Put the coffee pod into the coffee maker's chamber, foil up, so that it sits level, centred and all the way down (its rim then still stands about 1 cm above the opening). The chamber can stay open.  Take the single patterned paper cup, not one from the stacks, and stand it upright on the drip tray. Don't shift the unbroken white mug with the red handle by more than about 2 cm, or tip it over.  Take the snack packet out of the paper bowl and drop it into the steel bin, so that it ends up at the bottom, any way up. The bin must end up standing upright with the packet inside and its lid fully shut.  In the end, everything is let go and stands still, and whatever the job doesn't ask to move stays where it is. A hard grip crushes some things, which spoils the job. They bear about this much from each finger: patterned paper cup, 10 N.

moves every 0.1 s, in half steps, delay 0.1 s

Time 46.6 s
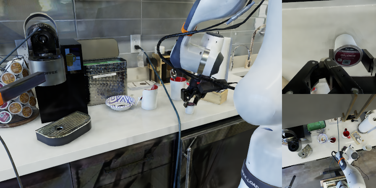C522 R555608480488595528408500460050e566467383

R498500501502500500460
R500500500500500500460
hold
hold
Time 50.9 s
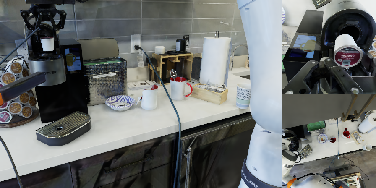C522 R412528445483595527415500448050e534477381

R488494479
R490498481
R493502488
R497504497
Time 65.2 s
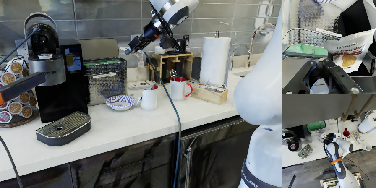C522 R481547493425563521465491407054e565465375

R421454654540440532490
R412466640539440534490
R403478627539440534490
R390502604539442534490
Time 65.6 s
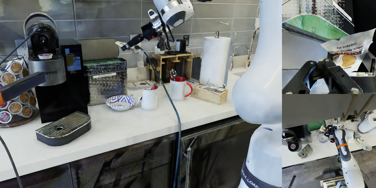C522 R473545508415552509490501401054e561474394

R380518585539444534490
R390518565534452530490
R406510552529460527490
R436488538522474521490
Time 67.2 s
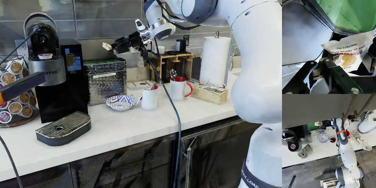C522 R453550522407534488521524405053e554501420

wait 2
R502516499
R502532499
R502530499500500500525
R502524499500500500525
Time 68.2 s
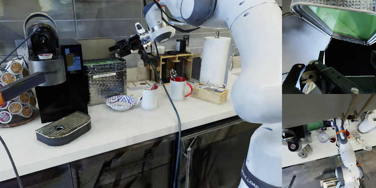C522 R454554522407534487522524405079e553502420

hold
hold
hold
hold
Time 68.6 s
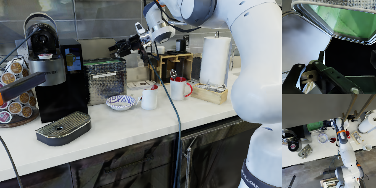C522 R453554522407534488521524405078e553502420

hold
R502502499
R518484504493510494506
R532464512488520491506
R550454532478534487508
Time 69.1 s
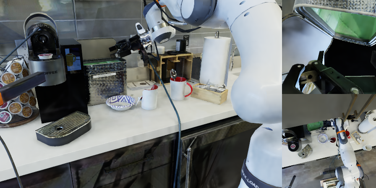C522 R454554523407534490519524405082e554501420

R563450547471544483500
R569466563467548482500
R570482572465550482500
R548502577469542485500
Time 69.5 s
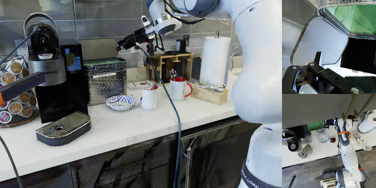C522 R465547534409541508496511401088e555496416

R527514580473536485500
R493518572480522489500
R467518570487512493500
R465518555491504496500
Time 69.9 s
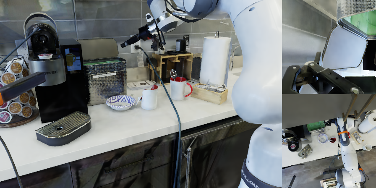C522 R468547543413547517482502402088e554497417

R474518543495502497500
R485514531
R493508523
R496504518
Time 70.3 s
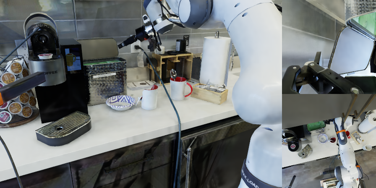C522 R465549546413547517482501402088e552503420

R497504514
R495498511
R496490509
R495482505
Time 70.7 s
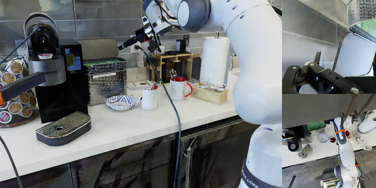C522 R466552547415549517481500402088e551505422

R498480501
R500484500
R502492499
hold
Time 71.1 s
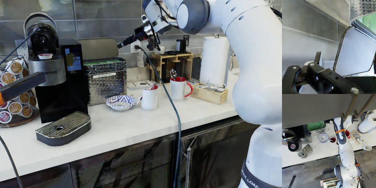C522 R465549548414549516481500402088e551507422

R504504499
R504504499
hold
hold
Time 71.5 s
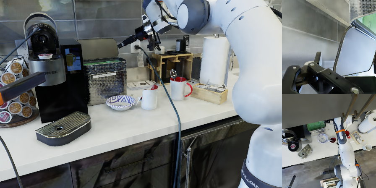C522 R465549548414549516481500402088e551507422

hold
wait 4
R475504502
R449510507
R430514510
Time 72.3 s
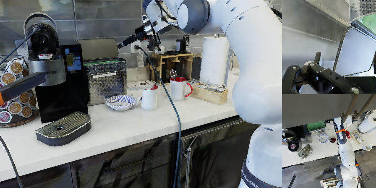C522 R464550548414548516482500402088e550509423

R416516515500498500500
R422512509
R433506499
R465492482
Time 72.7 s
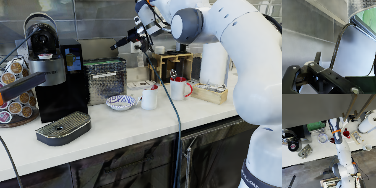C522 R454552547414549513484499401088e547514424

R495476470
R521466456502506500500
R537462439
R544474426
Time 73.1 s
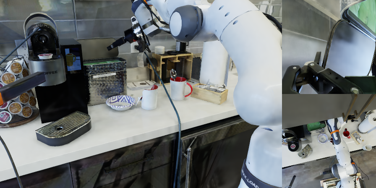C522 R452550543414549513484499401088e547509421

R547490414
R546516416
R543536420
R551540423
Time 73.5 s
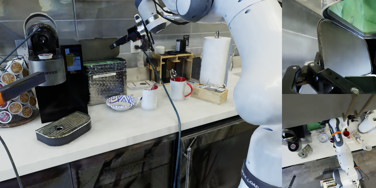C522 R456549536414549513484499401088e550497416

R557538429
R581514433
R604492434504506501500
R606476440504506501500
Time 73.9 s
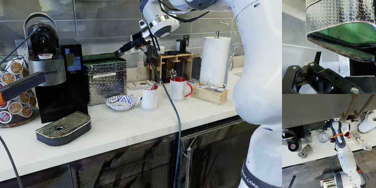C522 R465556527414549513484498401088e554488410

R600470441
R567476450
R536486459
R515494471
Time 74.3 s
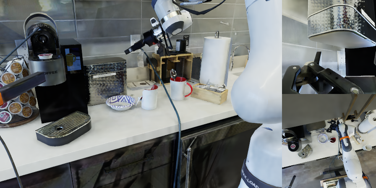C522 R477552522414550514483499402088e559481404

R505498479
R504498484
R503496486
R505494489
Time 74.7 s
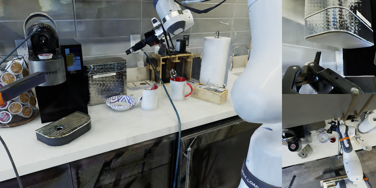C522 R477553521414549514483499401088e560480403

R504494493
R503496497
hold
R503502505
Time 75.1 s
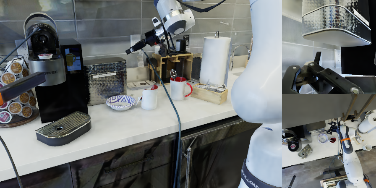C522 R478552519414548514483499401088e560478401

R501504506
R500504508
R501504506
R499502506
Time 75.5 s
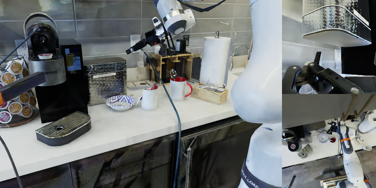C522 R478552519414548515483500402088e560478401

R499502504
R497502503
R497502503
R532510493500506500500
R570518481501512502500
R617526464501518502500
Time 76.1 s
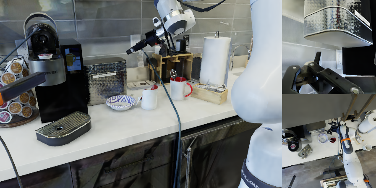C522 R481553520414548518480500402088e561477400

R650528445501524502500
R670524431501526502500
R674520421501528502500
R672520415503528503500
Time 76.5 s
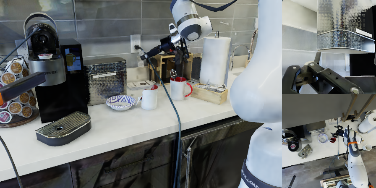C522 R504560516417547529467500406088e567472393

R668520414503528503500
R663522415503528503500
R661522416503528503500
R660522420503528505500
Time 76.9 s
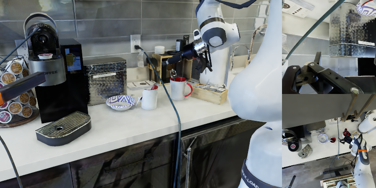C522 R531565507422546543452501412088e573467383

R658520422503528505500
R657518426503526505500
R653516427504526507500
R652514430506526508500
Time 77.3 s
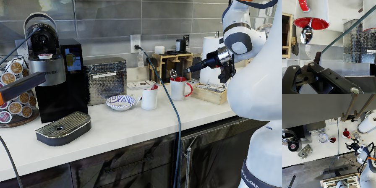C522 R554571498430546554440502420088e577464376

R651514432506526510500
R651514434506526508500
R650514436508526508500
R650514438508526508500
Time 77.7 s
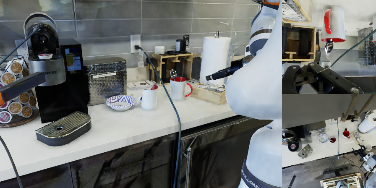C522 R580576489439545565428502431088e582463372

R651514441508526508500
R652518445506526508500
R654524447506524508500
R654530447507524506500
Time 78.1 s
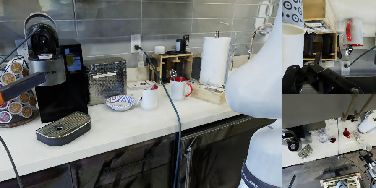C522 R609580479451542577416502446088e587464371

R655534450505522505500
R636556472505524505500
R618576495505526505500
R569586522505520505500
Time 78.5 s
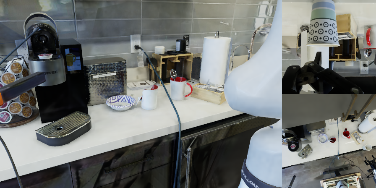C522 R628585471462539584409501458088e592466375

R528588539503512505500
R507562539
R501534531
R503510523
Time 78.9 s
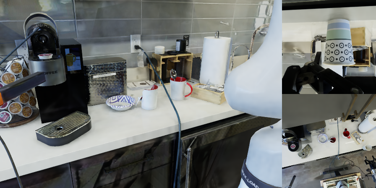C522 R634598474469539587406500467088e596471386

R504496517
R503490515
R501492515
R502494511
